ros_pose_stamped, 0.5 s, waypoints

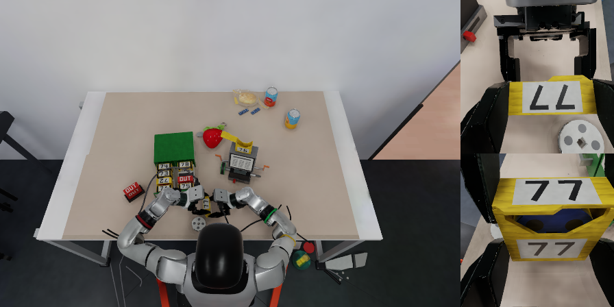R 255 62 60, -17 86 -49, 98 16 -6, 62. L 256 69 103, 12 -79 -60, -98 -17 4, 62. Camera -108 -15 1107, 51 1 -86, 5 -100 2
right_pose: {position: {x: 0.2552, y: 0.0624, z: 0.0602}, orientation: {x: -0.568, y: -0.648, z: -0.308, w: 0.403}}
right_gripper: {position: 0.0618}
left_pose: {position: {x: 0.2564, y: 0.0689, z: 0.1028}, orientation: {x: 0.690, y: -0.568, z: 0.332, w: 0.301}}
left_gripper: {position: 0.0619}

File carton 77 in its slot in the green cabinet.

right_pose: {position: {x: 0.2552, y: 0.0621, z: 0.0603}, orientation: {x: -0.569, y: -0.648, z: -0.308, w: 0.403}}
right_gripper: {position: 0.0790}
left_pose: {position: {x: 0.2567, y: 0.0689, z: 0.1030}, orientation: {x: 0.691, y: -0.570, z: 0.329, w: 0.299}}
left_gripper: {position: 0.0587}
